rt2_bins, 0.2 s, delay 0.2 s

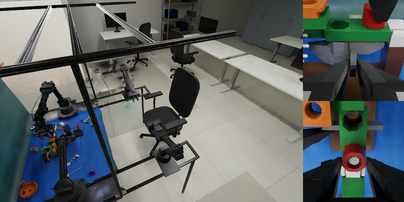R 116 -71 131, -2 1 -100, 99 -11 -2, 28. L 81 -39 73, 98 -12 -14, -12 -99 -1, 7. Camera -346 1033 1182, -32 -70 -63, -91 42 0

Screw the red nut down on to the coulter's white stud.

0 128 128 128 127 130 47 255 128 128 128 128 128 128 255
